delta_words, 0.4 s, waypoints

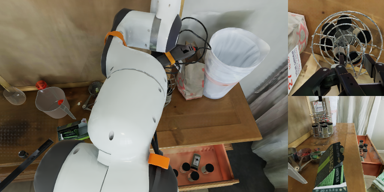R 64 631 481, -1 100 0, -90 -1 -45, 36. Camera 896, 0 87 49, 100 0 0

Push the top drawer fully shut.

R left 2 tipright 1 open 19
